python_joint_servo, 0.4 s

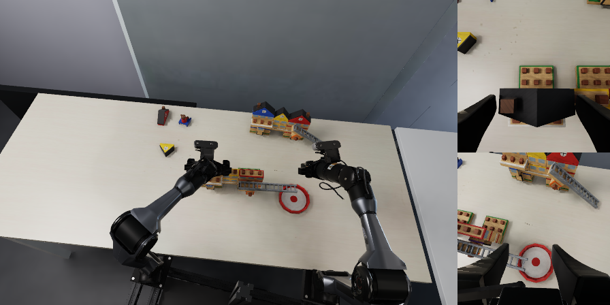R joints 11 79 -63 19 47 -16, 346 -218 247, 57 25 -78, 24 -96 -14, 56. L joints -38 87 -70 18 53 -44, 339 141 171, 48 4 -87, 5 -100 -1, 97. Camera -120 43 1056, 51 3 -86, 10 -99 3
right.servo_j([0.186, 1.374, -1.100, 0.336, 0.820, -0.287])
right.gripper.move(0.056)
left.servo_j([-0.669, 1.514, -1.215, 0.310, 0.921, -0.771])
left.gripper.move(0.097)

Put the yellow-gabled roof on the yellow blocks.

right.gripper.move(0.055)
left.servo_j([-0.639, 1.473, -1.415, 0.310, 1.044, -0.733])
